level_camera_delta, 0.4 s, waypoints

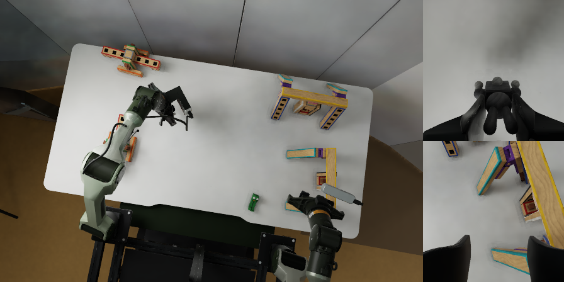R 308 1054 -50, 13 89 43, 95 1 -31, 49. L -156 1208 256, 13 99 8, 50 1 -87, 27. Camera 1295, 0 99 11, 100 0 0

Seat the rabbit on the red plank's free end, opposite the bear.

R500500500500500500501 L393452483508443495473
